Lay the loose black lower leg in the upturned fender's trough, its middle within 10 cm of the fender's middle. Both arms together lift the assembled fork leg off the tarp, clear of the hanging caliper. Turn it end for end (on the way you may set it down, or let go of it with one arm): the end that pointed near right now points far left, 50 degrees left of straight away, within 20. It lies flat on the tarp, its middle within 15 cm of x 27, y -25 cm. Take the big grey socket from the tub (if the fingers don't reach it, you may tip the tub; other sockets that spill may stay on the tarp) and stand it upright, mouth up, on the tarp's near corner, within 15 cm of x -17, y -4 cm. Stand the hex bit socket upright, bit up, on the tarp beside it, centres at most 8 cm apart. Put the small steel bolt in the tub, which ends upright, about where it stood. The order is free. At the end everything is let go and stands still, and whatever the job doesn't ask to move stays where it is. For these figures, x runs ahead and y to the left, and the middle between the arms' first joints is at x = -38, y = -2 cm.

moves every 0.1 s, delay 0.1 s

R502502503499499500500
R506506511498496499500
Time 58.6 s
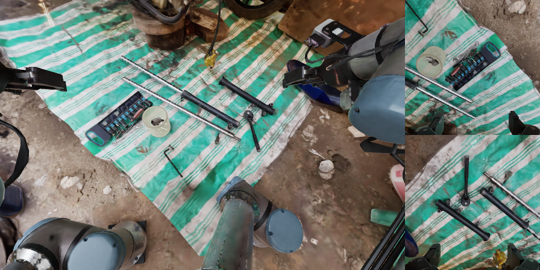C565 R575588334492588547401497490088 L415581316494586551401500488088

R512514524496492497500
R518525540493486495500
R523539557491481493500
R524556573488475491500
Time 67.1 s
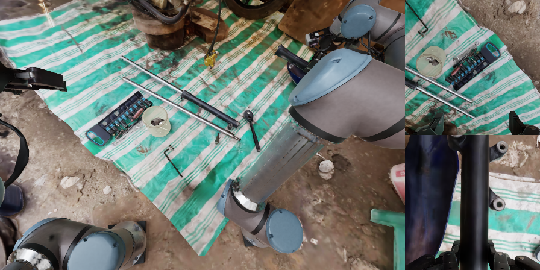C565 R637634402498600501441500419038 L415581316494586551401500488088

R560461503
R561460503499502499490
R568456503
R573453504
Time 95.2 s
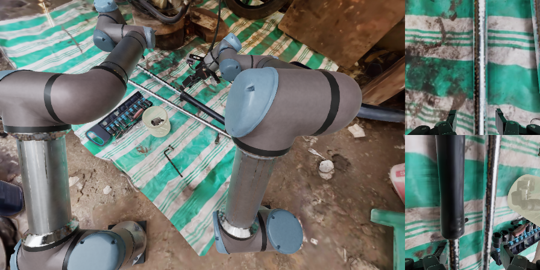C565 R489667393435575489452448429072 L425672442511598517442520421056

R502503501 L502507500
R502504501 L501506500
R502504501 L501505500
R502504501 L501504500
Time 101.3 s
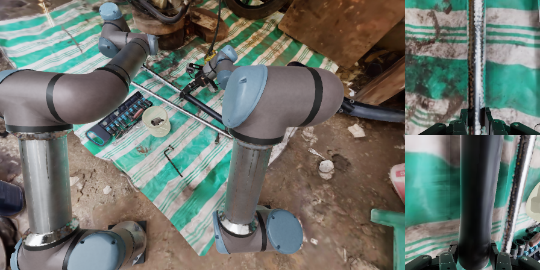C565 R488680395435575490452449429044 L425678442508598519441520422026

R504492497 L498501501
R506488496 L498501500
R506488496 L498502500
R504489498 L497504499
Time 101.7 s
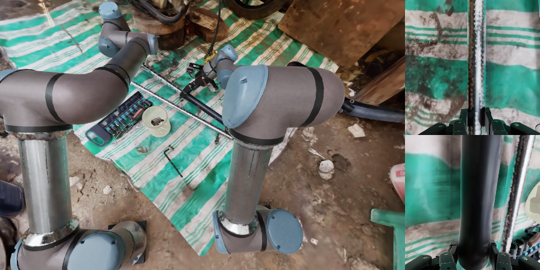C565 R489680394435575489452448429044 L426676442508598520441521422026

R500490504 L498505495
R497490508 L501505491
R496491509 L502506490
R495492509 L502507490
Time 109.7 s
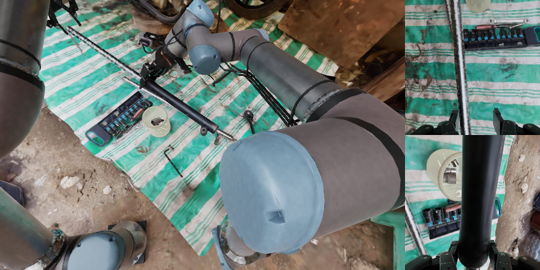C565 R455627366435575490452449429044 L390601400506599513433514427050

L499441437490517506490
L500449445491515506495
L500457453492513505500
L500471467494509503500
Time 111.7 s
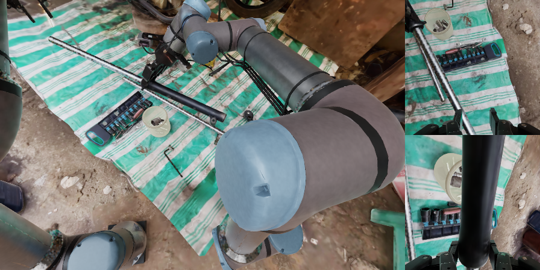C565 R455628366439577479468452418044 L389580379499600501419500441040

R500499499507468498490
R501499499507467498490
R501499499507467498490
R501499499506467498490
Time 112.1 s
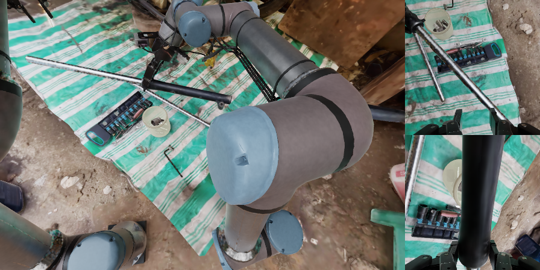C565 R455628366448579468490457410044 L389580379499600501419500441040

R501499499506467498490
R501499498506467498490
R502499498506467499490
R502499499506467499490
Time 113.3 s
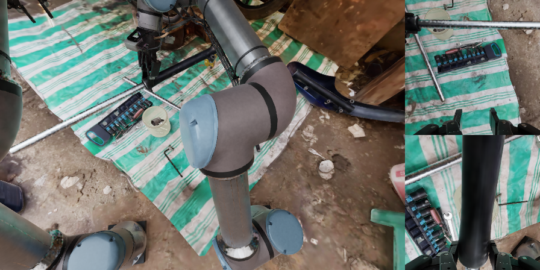C565 R456628365483586452562471427044 L389580379499600501419500441040

R502499499503467505490
R502500500503467505490
R502500500503467505490
R502500500503467505490
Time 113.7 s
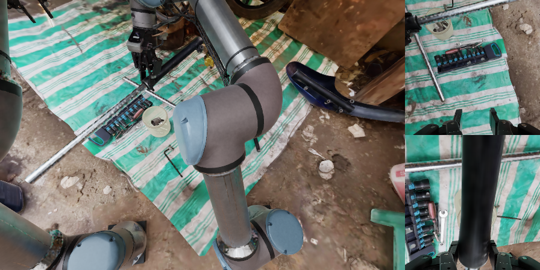C565 R456628365493587451580476446044 L389580379499600501419500441040

R502500500503467505490
R502499500503467505490
R501499500502467505490
R501499500502467505490
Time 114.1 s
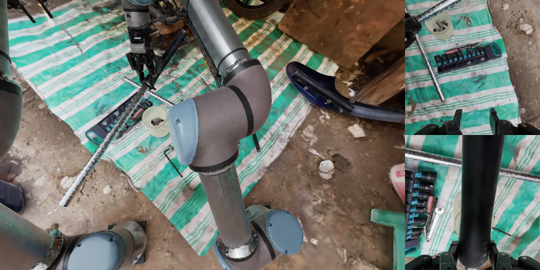C565 R457628366502588453593481469044 L389580379499600501419500441040

R501499500502467505490
R502500500503467505490
R502500500503470505490
R502500500502473504490
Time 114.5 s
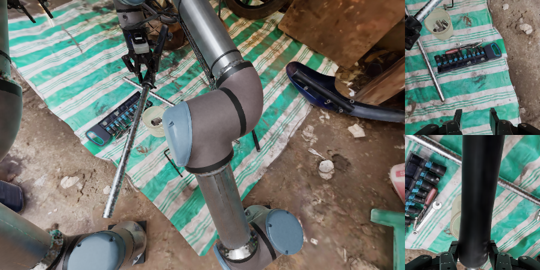C565 R457628366511589456599486495044 L389580379499600501419500441040

R502499500502481503490
R502498499501488502490
R501497499501493501490
R501497499501497500490
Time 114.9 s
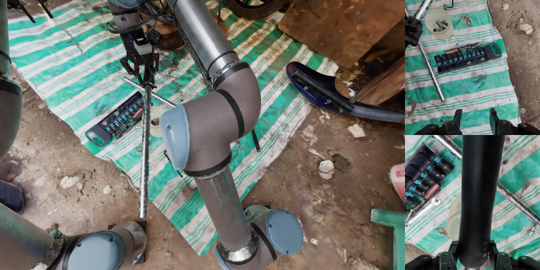C565 R457629366515590459599489513044 L389580379499600501419500441040

R501497500
R501497500
R501497500
R501497500
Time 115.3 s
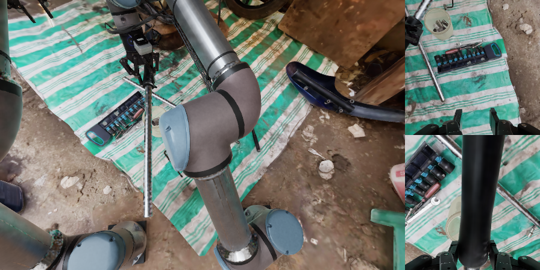C565 R457629366516590460598489514044 L389580379499600501419500441040

R501498500
hold
hold
hold
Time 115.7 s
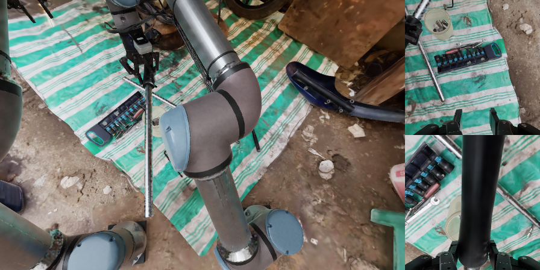C565 R457628366516590461598489515044 L389580379499600501419500441040

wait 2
R501502502500499500490
R506505507500497501490
R513511515502493502490
R522518526503488503490
R533525536504484504490
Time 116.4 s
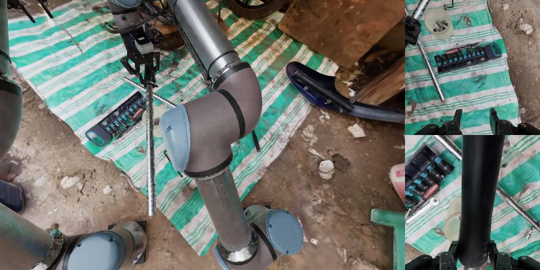C565 R458629367516591461598489517044 L389580379499600501419500441040

R543530544506479504490
R553536551507475504490
R563541555507472504490
R572544557507469503490
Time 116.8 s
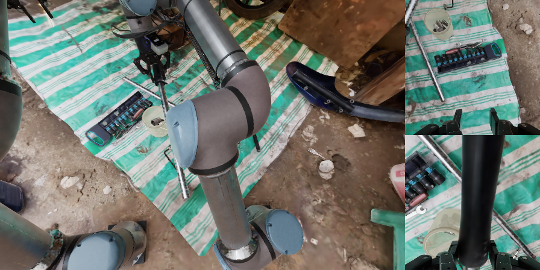C565 R468636377519593468594492532044 L389580379499600501419500441040

R580545556507467501490
R587546553507465500490
R593545549507464498490
R597543543506464496490
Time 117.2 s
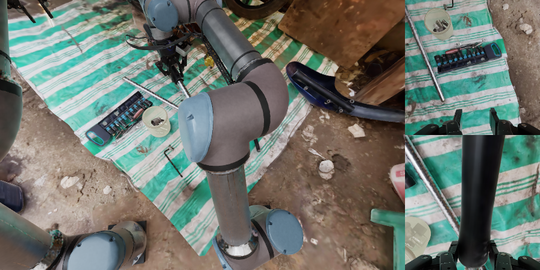C565 R486646390524595480583491555044 L389580379499600501419500441040

R599541536505465494490
R599538528504466492490
R596534521502468491490
R592530514501471490490
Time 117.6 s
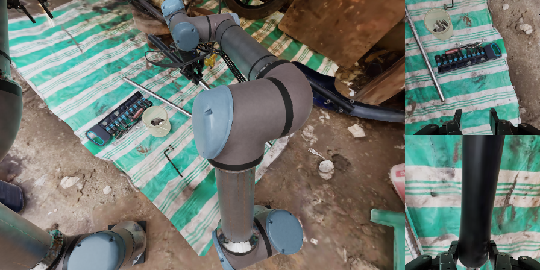C565 R510657399532594492563485577044 L389580379499600501419500441040

R585525508500474490490
R576521503500477490490
R566516500499480491490
R553512498499484492490
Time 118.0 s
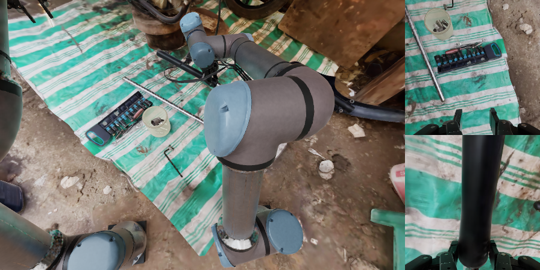C565 R530663401540592500542481589044 L389580379499600501419500441040

R539508498499489494490
R525505498500493496490
R515502499500496497490
R508501500
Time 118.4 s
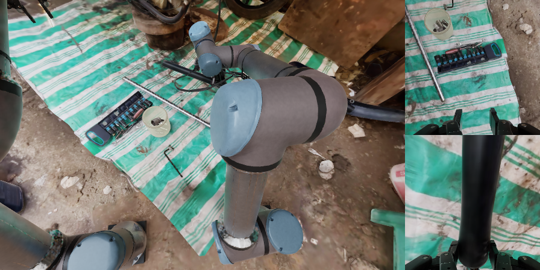C565 R540666400544590504532480593044 L389580379499600501419500441040

R504500501
R503500501
R502499501
R502500501
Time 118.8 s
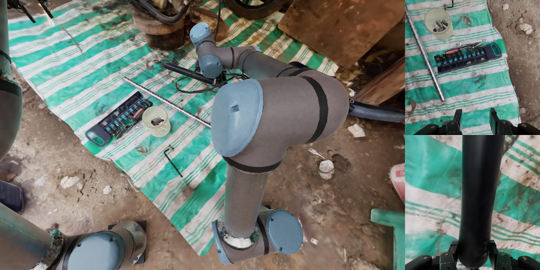C565 R542666400545589504530480593044 L389580379499600501419500441040

hold
hold
hold
hold
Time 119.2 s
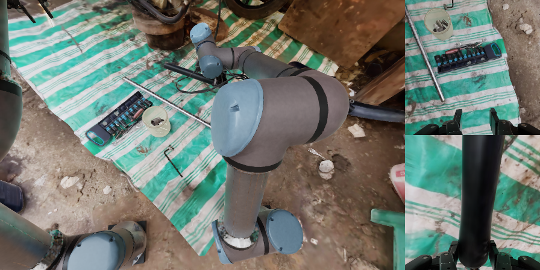C565 R542666400546589505530480593044 L389580379499600501419500441040

hold
R499504501501500500490
R499514503505500499490
R499526504509500497490
R499538504513500495490
R499545501515500494490
R500544499516500494490
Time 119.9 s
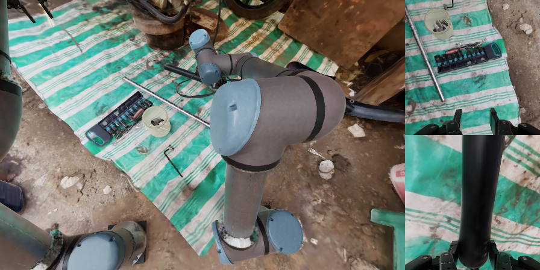C565 R542671401547587511530473592044 L389580379499600501419500441040

R500536497513501495490
R500525497509501497490
R500515497505500498490
R499509498503500499490
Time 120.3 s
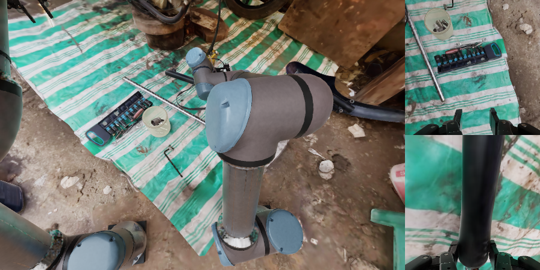C565 R542679401551584520529461588044 L389580379499600501419500441040

R499505499
R499503499
R499502499
R499502499
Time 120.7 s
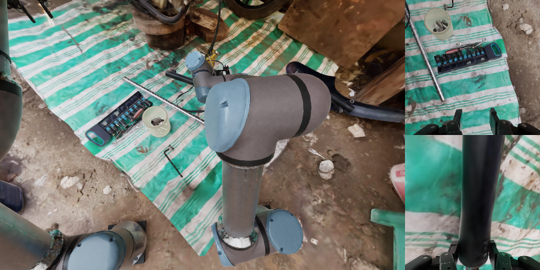C565 R542680401552583522528460587044 L389580379499600501419500441040

hold
hold
R500501500
R500501501
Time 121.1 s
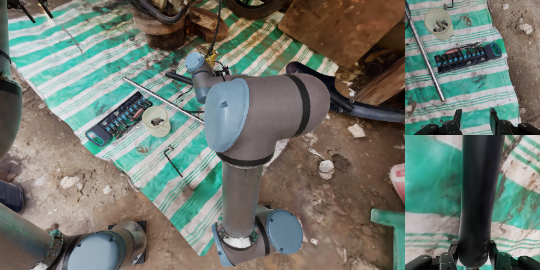C565 R542681401552583522528459587044 L389580379499600501419500441040

R500502501
R500502501
R500500500
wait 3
R500500499500500500528
R500499499499500500528
R500499499499500500528
R500498499499500500528
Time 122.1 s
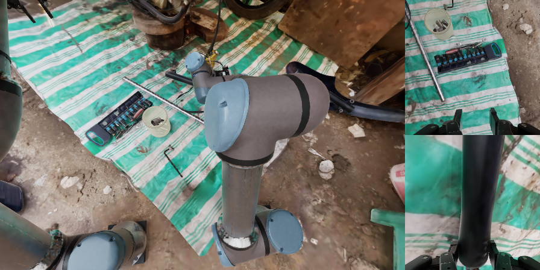C565 R542681401552583522528459587047 L389580379499600501419500441040

R500498499499500500523
R500499499500500500508
R500489499
R500480499
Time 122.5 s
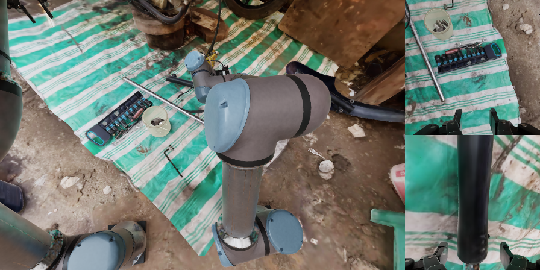C565 R542680401552583522528460587072 L389580379499600501419500441040

R506461497500501501500
R511445495499503503500
R526439489499507507500
R538437483499510510500
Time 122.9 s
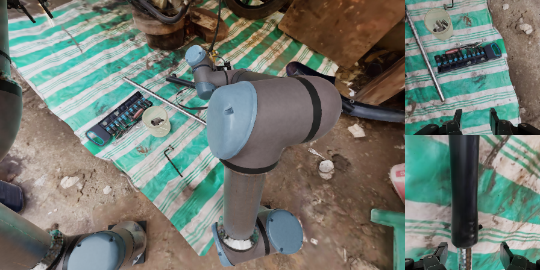C565 R543672400551583521529460587072 L389580379499600501419500441040

R550440478498513513494
R557443474498515515494
R561446472498516516491
R563447471498516517490
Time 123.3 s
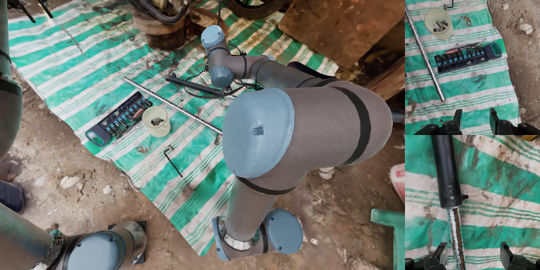C565 R554657396545588516541464584069 L389580379499600501419500441040

R564448470498516517493
R564448470498517517494
R564448470498517518493
R565447471498517518495
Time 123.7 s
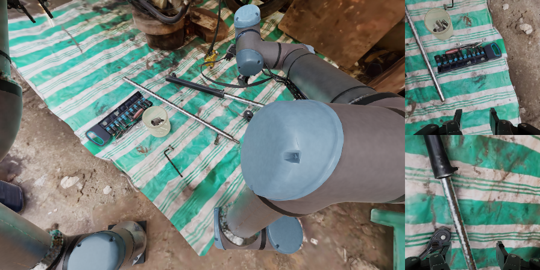C565 R569644389533594509557472577061 L389580379499600501419500441040

R565447471498517518494
R564447471498517517494
R564447471498516517494
R564447472498516517494
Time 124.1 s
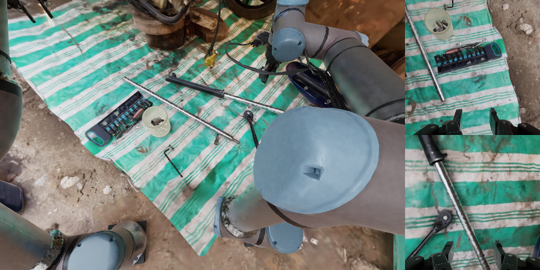C565 R585631382520598504571483568055 L389580379499600501419500441040

R564447472498516517494
R564447472498517517494
R548460478499513513500
R533473485499509509500
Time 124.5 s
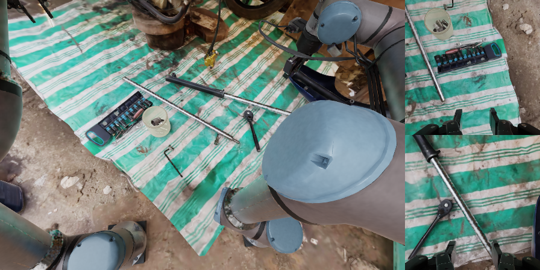C565 R600618375506600500581495558049 L389580379499600501419500441040

R518485491500505505500
R509493496500502503500
R504497498
R502499499
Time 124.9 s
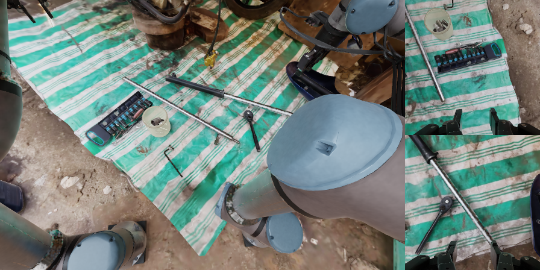C565 R606613372501600500585499553048 L389580379499600501419500441040

hold
hold
hold
hold
